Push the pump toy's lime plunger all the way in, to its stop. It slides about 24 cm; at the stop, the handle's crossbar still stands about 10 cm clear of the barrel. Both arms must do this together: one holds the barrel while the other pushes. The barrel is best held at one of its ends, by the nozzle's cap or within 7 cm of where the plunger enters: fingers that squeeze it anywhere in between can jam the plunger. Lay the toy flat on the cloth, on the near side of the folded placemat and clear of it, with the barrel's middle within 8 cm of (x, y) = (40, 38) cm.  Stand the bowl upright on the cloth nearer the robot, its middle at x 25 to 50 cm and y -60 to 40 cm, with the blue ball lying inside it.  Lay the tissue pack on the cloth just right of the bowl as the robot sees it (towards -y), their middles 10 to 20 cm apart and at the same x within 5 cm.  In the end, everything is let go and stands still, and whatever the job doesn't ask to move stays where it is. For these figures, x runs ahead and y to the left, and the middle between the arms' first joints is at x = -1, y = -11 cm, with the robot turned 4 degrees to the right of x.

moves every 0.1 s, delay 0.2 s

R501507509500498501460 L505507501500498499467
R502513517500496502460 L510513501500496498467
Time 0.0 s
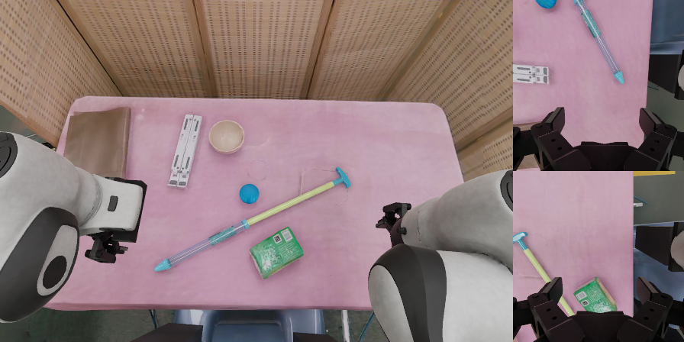C569 R562648265500600498491498400085e551563149 L435646279499600502494502400085e426563159

R504525532499494504462 L518524503501494497471
R505530540499492505472 L522529504501492496480
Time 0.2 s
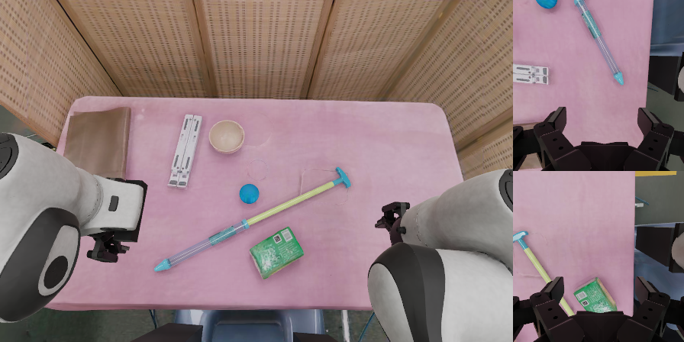C569 R563651268499600498494498400072e552561153 L436648279501600502496502400072e426562160

R506534547499491506481 L526536505501490495489
R506535548500490506490 L528540505501490494500
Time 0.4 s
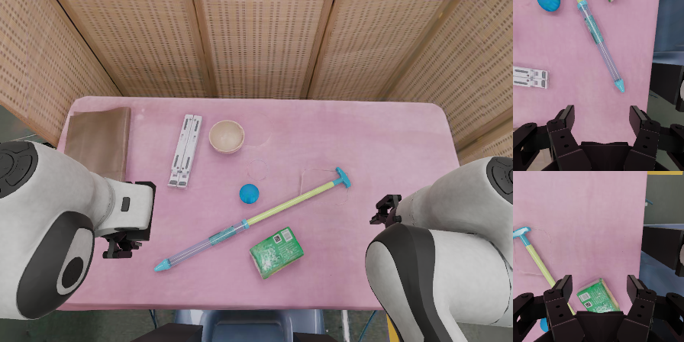C569 R564657276496600497500497400054e553557164 L441654279503600502502502400054e426561162

R506534549500490506500 L530541506501490494500
R506535549500490506500 L530541505501489494500
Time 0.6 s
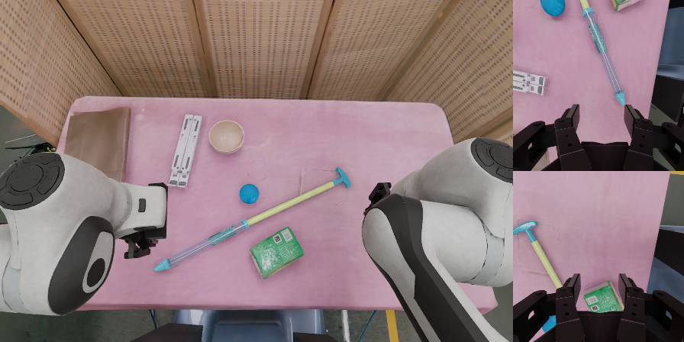C569 R565665285492600496508497400044e555555179 L446662280508600503510502401052e426560166

R506535549499490506500 L530539506502489494500
R506535549499490506500 L530540505502489494500
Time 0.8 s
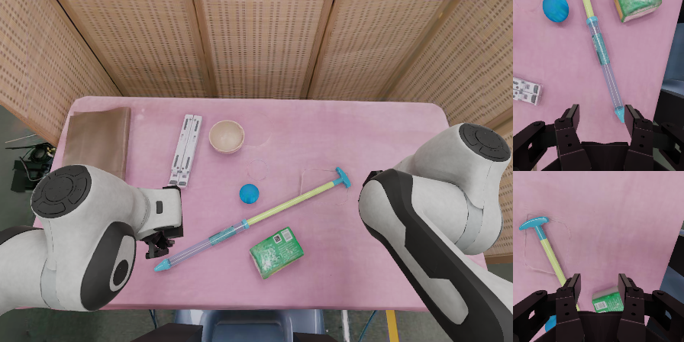C569 R566670293489599496514497401044e556555190 L451668280511599504516502401052e427558170

R506534549499490506500 L530540505501489494500
R506534549500490506500 L530540506501489494500
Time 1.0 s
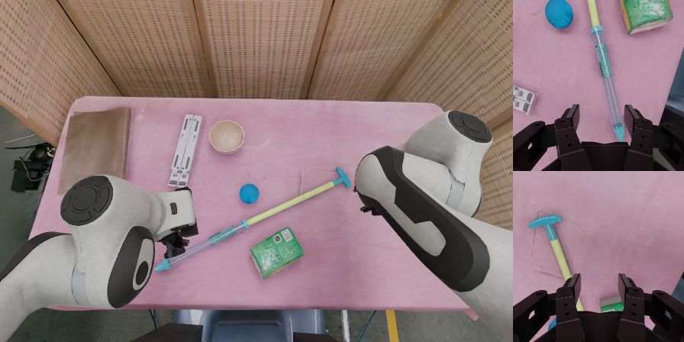C569 R568680305485599493523497403044e557558208 L458679281515599507526502404052e428556179

R506533545500491506500 L527536506501490495500
R506530542499491506500 L523531504501491496500
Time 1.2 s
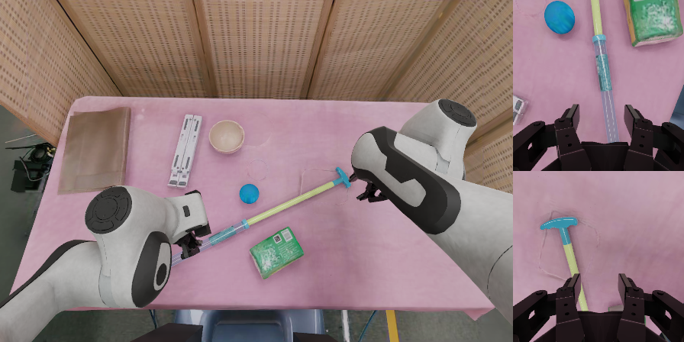C569 R569688315482598492531498405044e557563221 L464687282519598508534501406052e430555189

R504522532499493504500 L517522503501494496500
R503515525499496503500 L513516504501496497500
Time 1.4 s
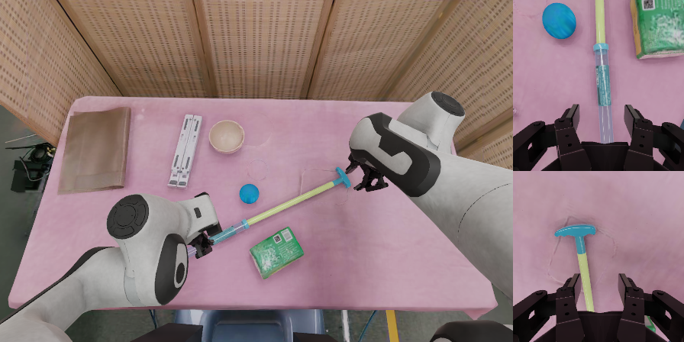C569 R571695323479597490537499407044e558569231 L469694283521597510541500409052e432554198

R500506510 L506508503
R500500503 L502502502
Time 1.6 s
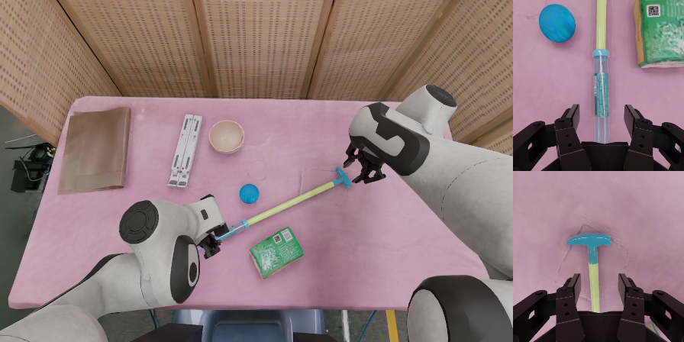C569 R571698328477597489540499408044e559573237 L472697283523597511544500410052e434555203

hold
hold
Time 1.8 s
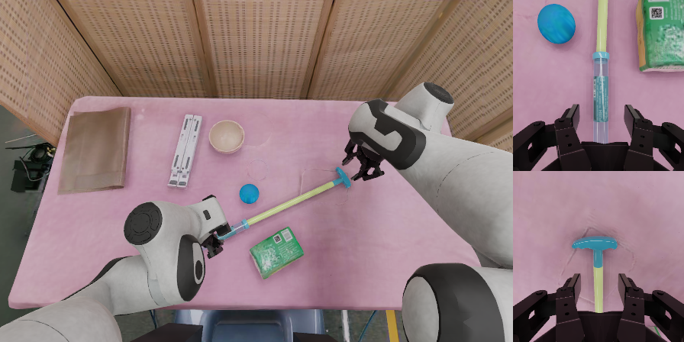C569 R571699329477597489540499409044e560574238 L472698284523597511544500410052e435555204

hold
hold
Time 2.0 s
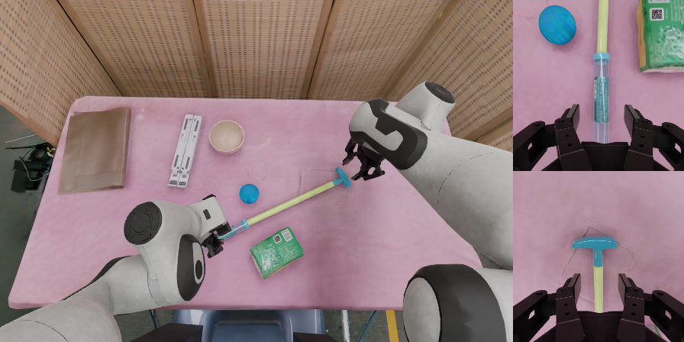C569 R571698329477597489540499409044e560574238 L472698284523597511544500410052e435555204

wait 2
R499511501500499500500 L509508502
R499521502500497500500 L518515505500498500500
R496535502 L525530509
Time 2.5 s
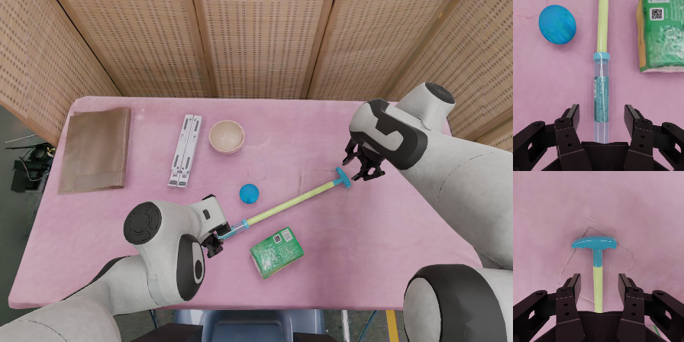C569 R571699329476596488541499409044e560574239 L473698283523597511544500410052e436555206

R494540501 L526538510501498500500
R493533499 L518538508
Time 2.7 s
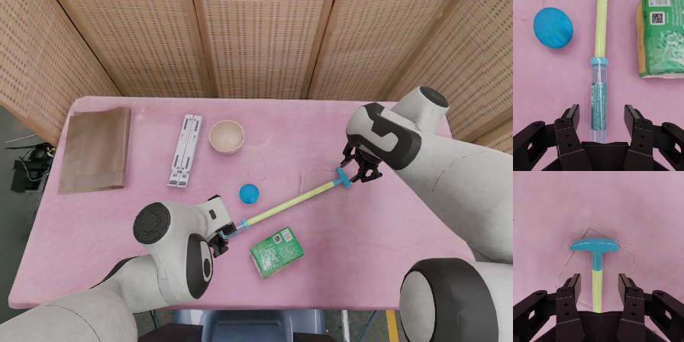C569 R571706329477596488543499410044e560577241 L478703285523597511545500411052e440557213

R495525498 L511531507
R496516499 L505521506
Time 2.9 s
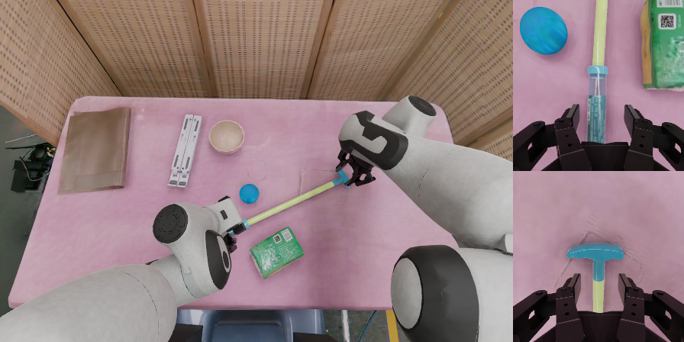C569 R569714328477596488543499410044e560580244 L482712286523597512546500411052e446561222

R497515500 L504517505
R498510500501500500460 L504511502500500500460
